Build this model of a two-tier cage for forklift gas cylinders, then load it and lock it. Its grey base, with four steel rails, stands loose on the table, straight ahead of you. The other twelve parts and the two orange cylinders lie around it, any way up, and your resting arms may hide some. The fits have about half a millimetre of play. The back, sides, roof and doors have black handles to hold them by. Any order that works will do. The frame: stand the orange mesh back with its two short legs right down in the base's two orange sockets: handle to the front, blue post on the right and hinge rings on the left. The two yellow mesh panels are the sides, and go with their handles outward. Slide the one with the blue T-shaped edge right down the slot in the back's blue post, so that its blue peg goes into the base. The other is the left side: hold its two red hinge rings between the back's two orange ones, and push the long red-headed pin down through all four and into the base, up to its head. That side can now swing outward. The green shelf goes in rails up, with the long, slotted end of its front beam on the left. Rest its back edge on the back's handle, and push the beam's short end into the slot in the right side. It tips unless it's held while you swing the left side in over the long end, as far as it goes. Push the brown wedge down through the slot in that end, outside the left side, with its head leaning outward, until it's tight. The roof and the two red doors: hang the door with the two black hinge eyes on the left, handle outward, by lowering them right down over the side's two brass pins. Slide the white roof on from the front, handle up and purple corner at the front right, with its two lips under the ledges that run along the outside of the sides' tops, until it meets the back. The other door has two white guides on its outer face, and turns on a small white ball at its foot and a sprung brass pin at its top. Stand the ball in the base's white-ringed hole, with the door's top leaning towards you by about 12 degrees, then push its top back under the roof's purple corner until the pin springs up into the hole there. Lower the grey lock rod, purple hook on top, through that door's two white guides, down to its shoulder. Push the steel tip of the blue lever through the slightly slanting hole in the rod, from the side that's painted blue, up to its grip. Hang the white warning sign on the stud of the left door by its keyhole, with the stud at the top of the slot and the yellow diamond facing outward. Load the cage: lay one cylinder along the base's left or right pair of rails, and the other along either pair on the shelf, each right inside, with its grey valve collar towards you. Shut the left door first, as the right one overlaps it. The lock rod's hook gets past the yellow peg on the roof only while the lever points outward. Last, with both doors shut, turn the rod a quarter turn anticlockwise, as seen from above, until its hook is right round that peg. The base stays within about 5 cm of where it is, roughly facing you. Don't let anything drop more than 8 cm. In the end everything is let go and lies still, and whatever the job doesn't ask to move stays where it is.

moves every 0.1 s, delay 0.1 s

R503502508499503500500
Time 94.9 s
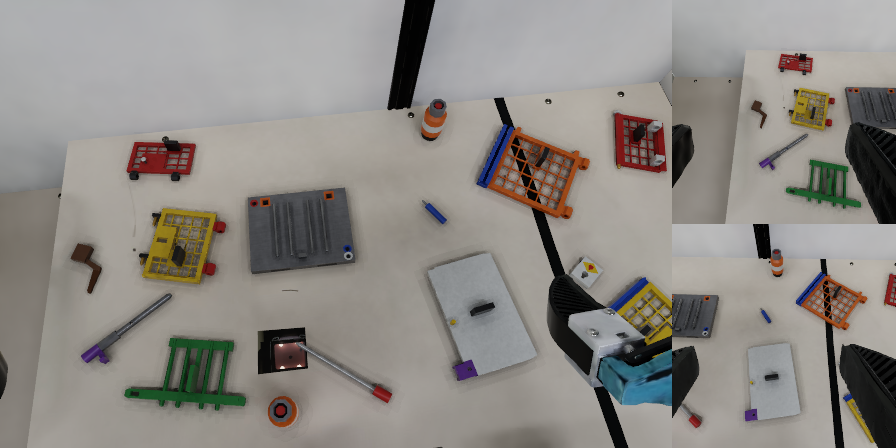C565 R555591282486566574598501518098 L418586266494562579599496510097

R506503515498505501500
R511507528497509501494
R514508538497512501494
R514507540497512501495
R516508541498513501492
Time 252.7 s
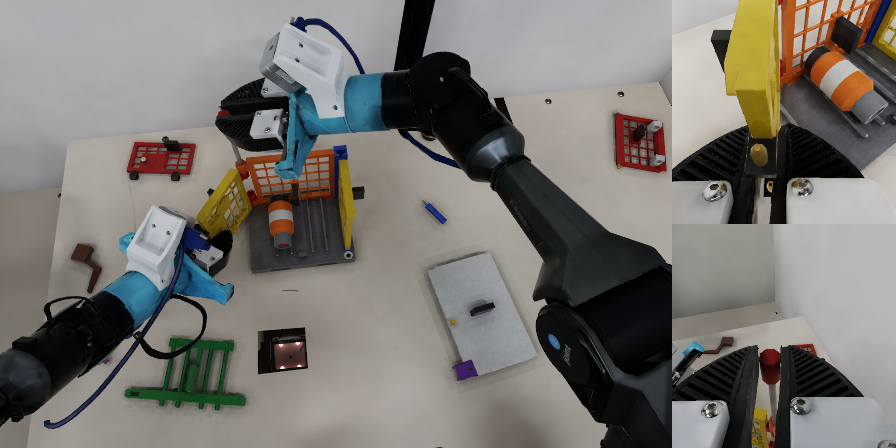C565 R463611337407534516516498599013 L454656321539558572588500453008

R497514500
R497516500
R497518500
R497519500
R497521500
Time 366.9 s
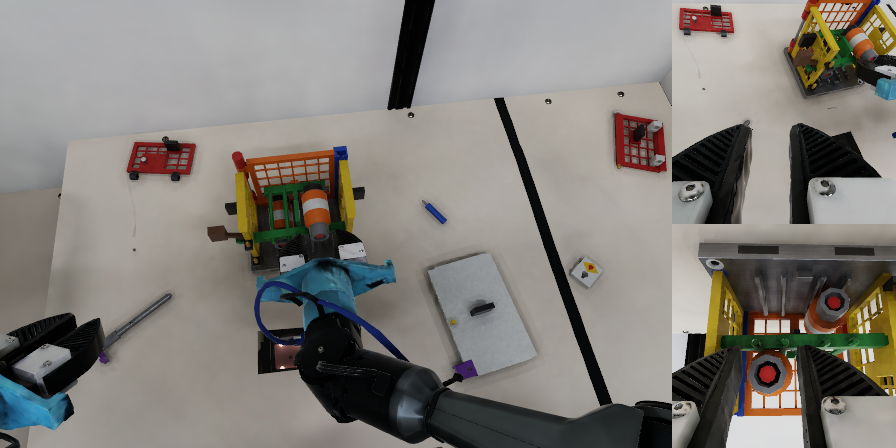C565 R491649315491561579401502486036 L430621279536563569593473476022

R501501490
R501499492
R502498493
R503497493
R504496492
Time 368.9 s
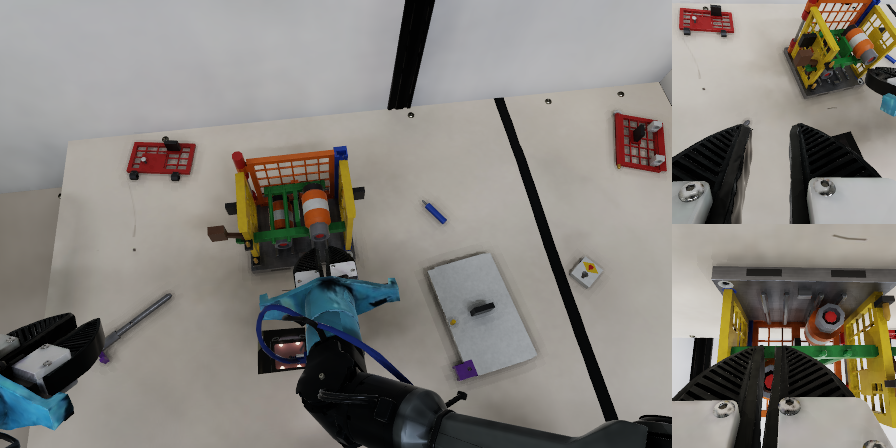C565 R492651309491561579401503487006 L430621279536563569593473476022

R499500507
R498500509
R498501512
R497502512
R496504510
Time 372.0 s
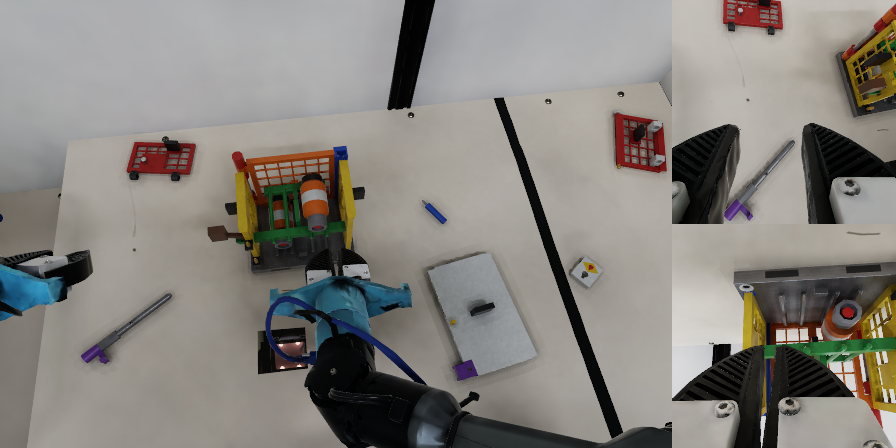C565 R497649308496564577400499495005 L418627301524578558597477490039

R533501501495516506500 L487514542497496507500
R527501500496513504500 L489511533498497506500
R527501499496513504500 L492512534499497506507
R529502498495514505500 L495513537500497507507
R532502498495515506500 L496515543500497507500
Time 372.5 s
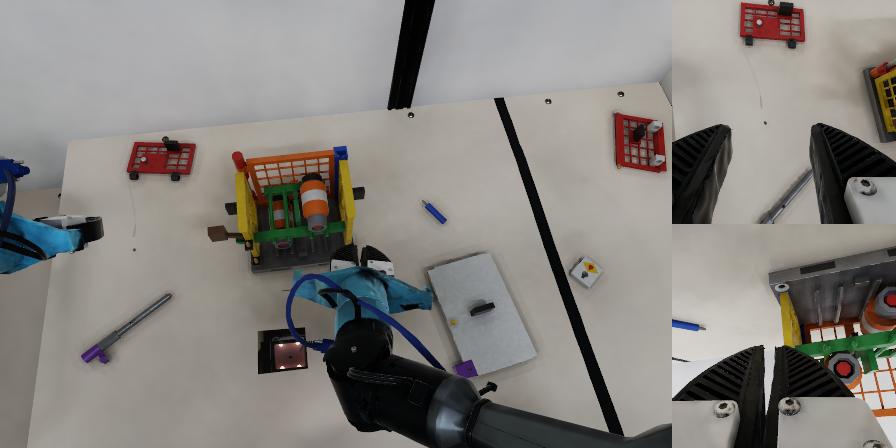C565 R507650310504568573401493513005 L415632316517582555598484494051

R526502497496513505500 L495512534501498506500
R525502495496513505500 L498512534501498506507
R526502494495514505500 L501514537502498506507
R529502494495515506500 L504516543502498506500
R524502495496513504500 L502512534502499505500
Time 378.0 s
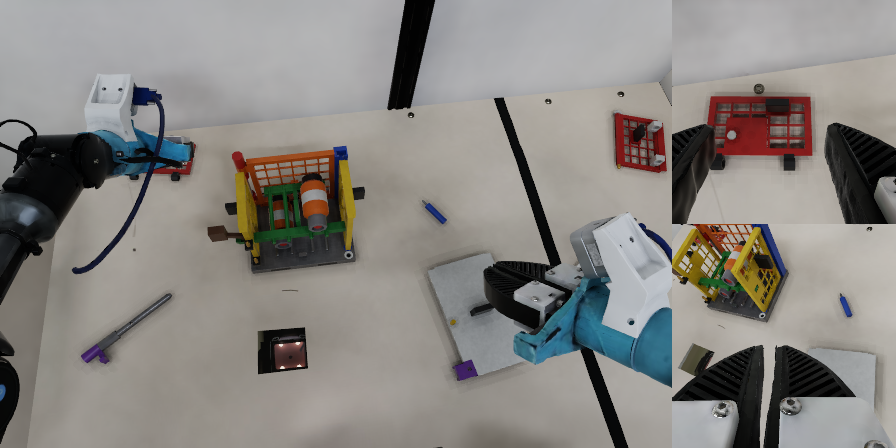C565 R539621293446563556583529548006 L426653357502579561600500496069

R494497497500500504500
R494497497500500503500
R494497497500500503500
R494497497500500503500
R495498497
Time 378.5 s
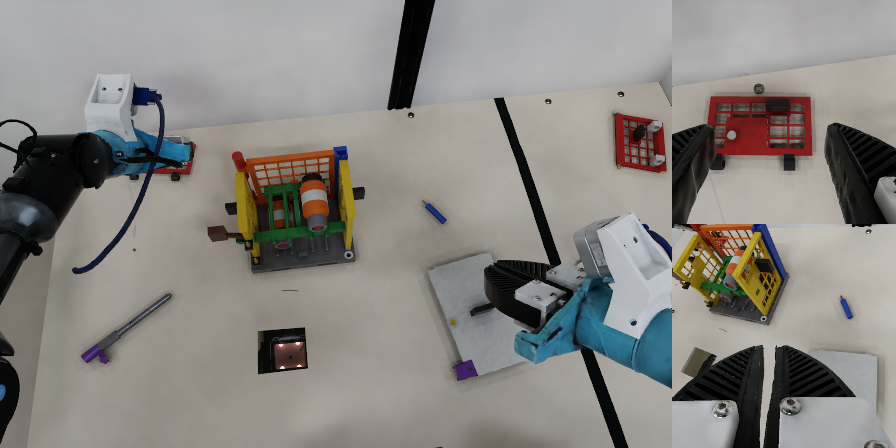C565 R539620293445562557583530547006 L426653357502579561600500496069

R496499498
R497500499
hold
hold
hold
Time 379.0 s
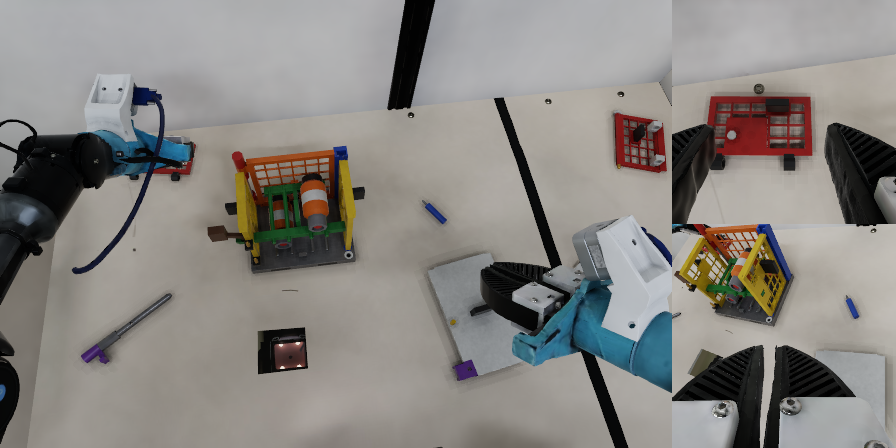C565 R538620292444561556582532547006 L426653357502579561600500496069

hold
L501503503500500500495
L501507506500500500495
L501514511500500500480
L501519516500500500482
L501514514500500500490
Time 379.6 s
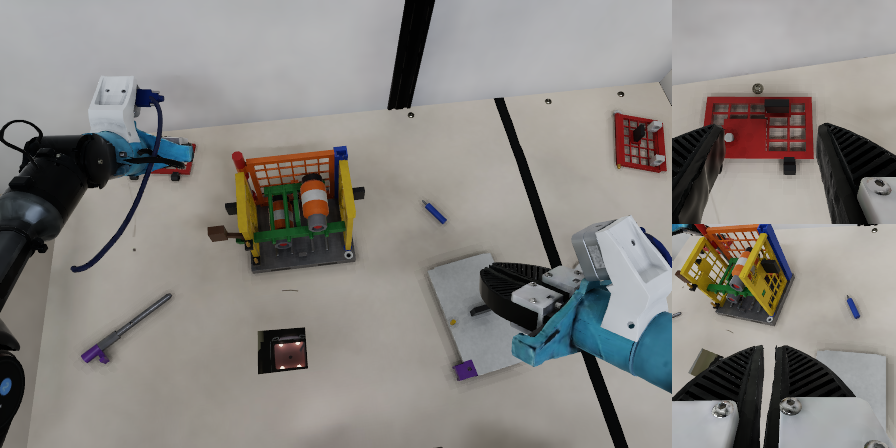C565 R537620292444561556582532547006 L426656358502580560600500496053

L501512514501500500492
L501510514501500500492
L501510514501500500495
L501507510
L501506509
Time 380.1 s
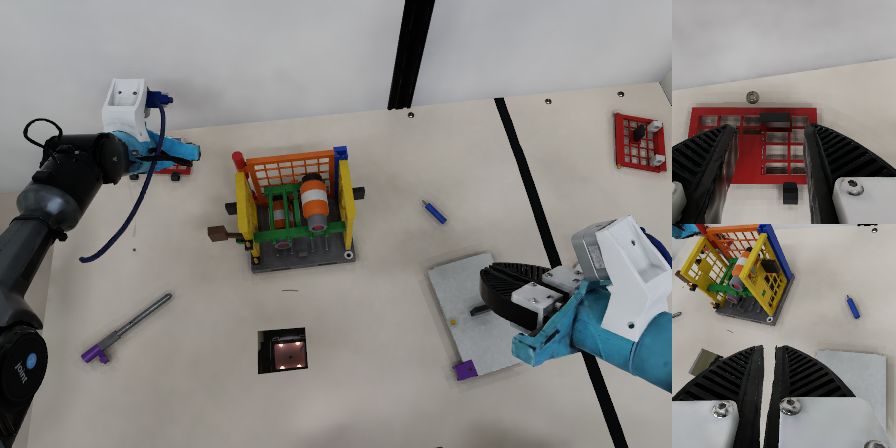C565 R537620292444561556582532547006 L426662362502580560600500496040

L501505509
L501505509
L501506509
L501504507
L501503507
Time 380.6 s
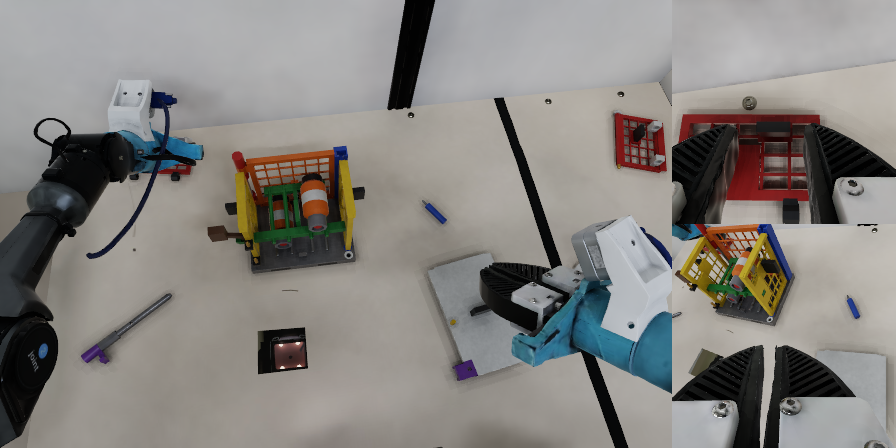C565 R537620292444561556582532547006 L426665364502580560600500496040

L501502507
L501501506
L501500505
L501499504
L501499503
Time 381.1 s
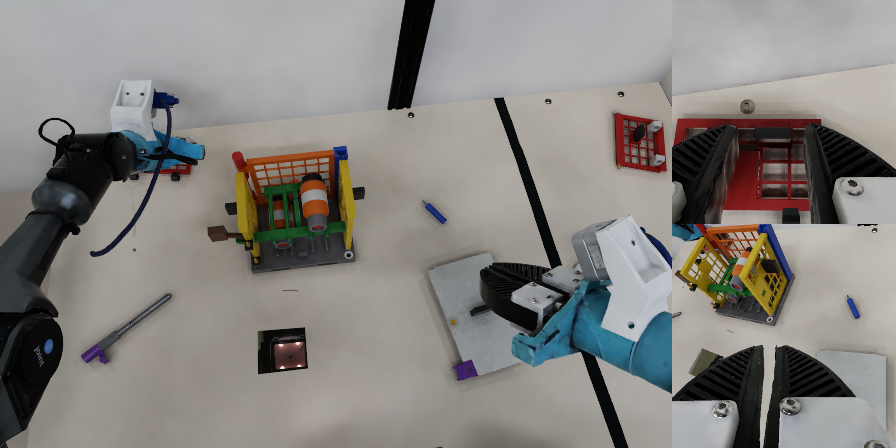C565 R537620292444561556582532547006 L426666365502580560600500496040

L501499503
L501499503
L501499503
hold
hold
hold
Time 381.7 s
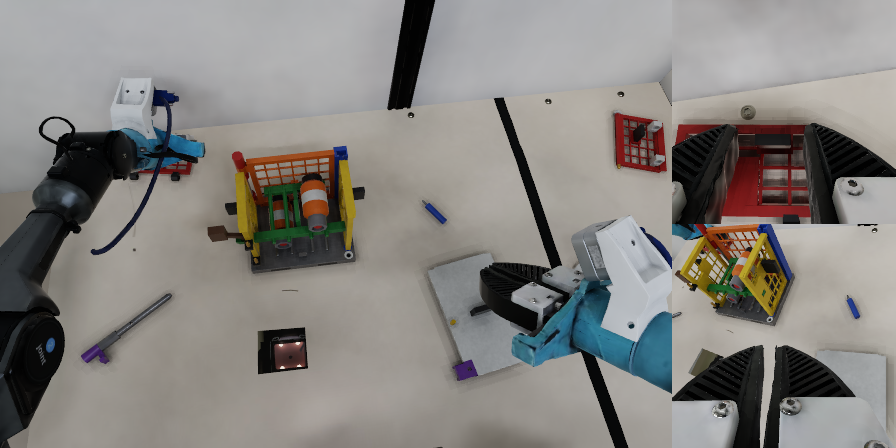C565 R537620292444561556582532547006 L426666366502580560600501496040

hold
L501501499500500500460
L501501499500500500460
L501501499500500500475
L501501499500500500479
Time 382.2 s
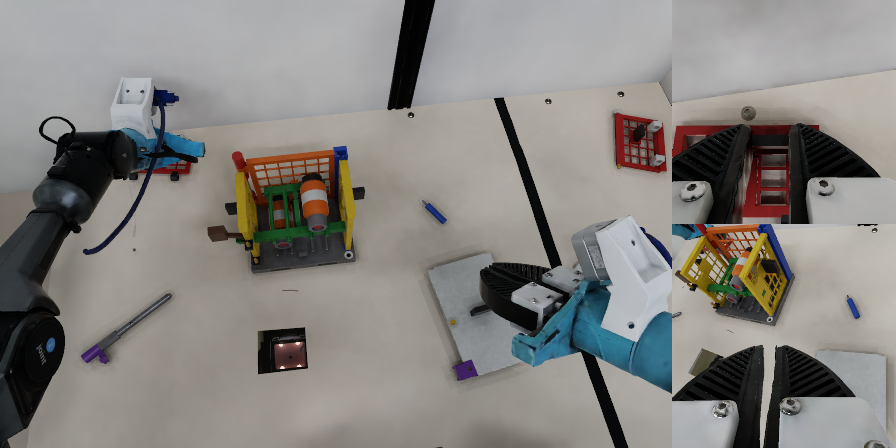C565 R537620292444561556582532547006 L426665367502580560600501496022

L501501499500499500479
L500501499500499500479
hold
hold
hold
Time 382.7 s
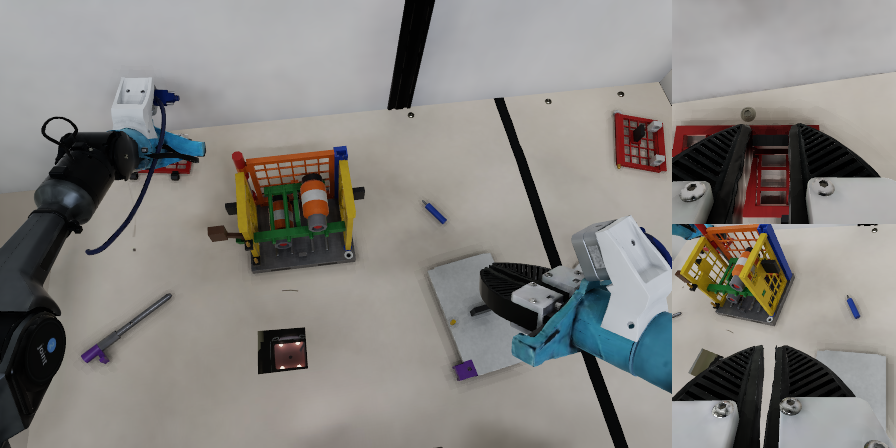C565 R537620292444561556582532547006 L426665367501579561600501497022

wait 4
L500495498
L500490498
L501483495498498499490
L502476492497496499490
L503476487496491498490
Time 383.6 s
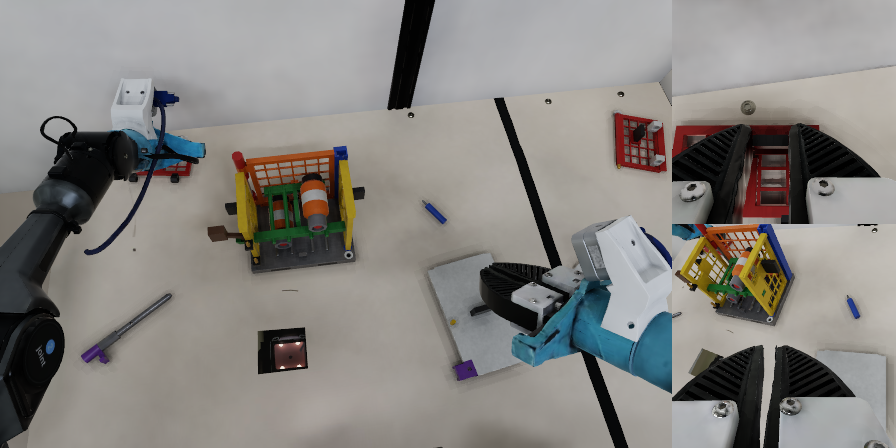C565 R537620292444561556582532547006 L426665365501581559600501498022

L504478484495486498490
L502482480495481498490
L500487477495478498490
L496492477496477499490
L494497477497476500490
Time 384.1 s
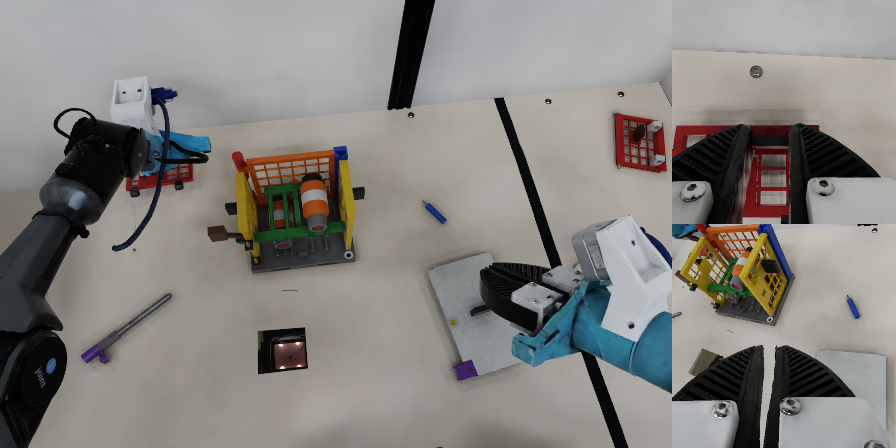C565 R537620292444561556582532547006 L428660357490586551598499519022

L492501478499477502490
L491502480500478502490
L492499487501484502490
L492497490503486502490
L493496491504487502490
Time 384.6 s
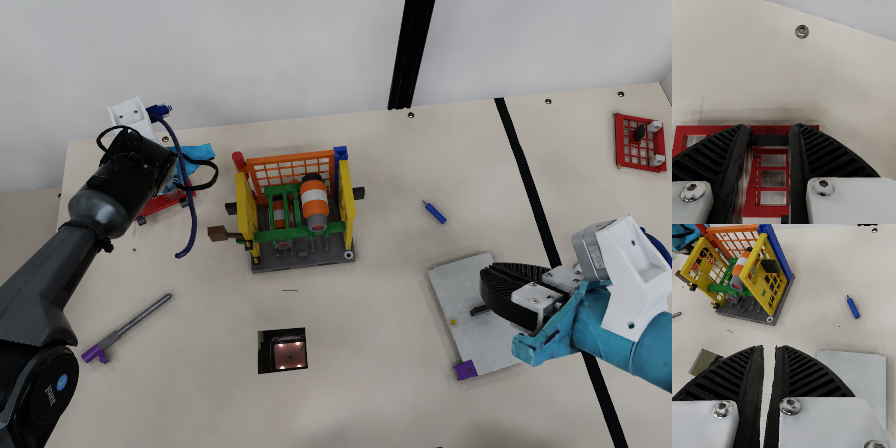C565 R537620292444561556582532547006 L426663349475586544589502546022

L494496491504486502490
L495495494503490502490
L495494494504490502490
L494494493505490503490
L493494492505488503490
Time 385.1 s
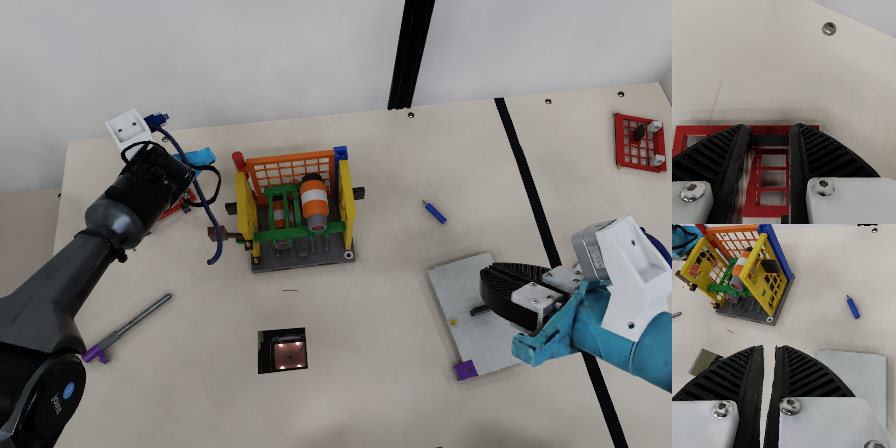C565 R537620292444561556582532547006 L425664346466583544581502558022

L493494494505490502490
L494493495505491502490
L494493497503494502490
L496492498502496502490
L496492499
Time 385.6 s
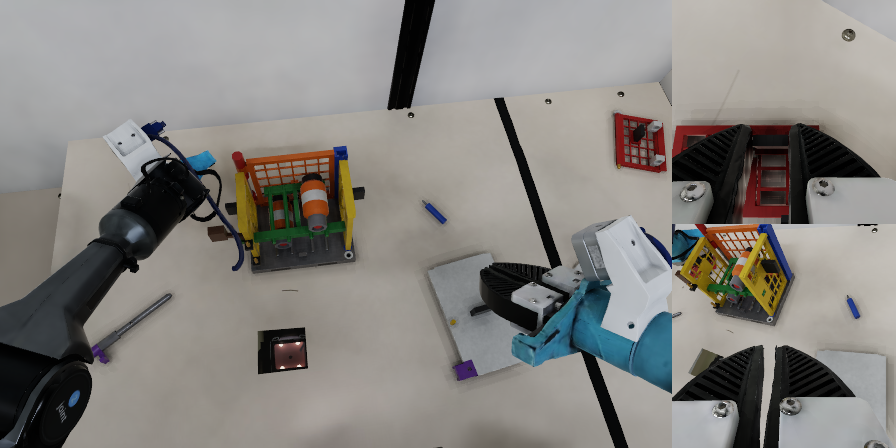C565 R537620292444561556582532547006 L424664344460580544575500566022

L496493500
L496493500
L496493500
L497493500
L498494501
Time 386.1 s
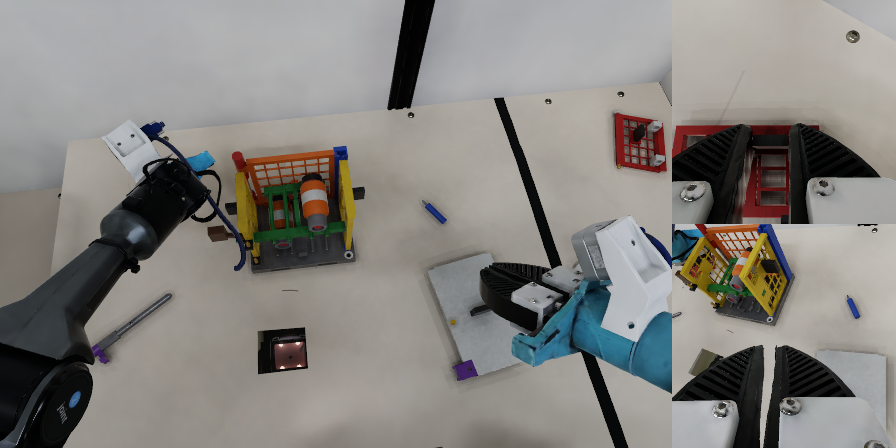C565 R537620292444561556582532547006 L423664343459580544574501567022

L499495502
L500497502
L500498502
hold
hold
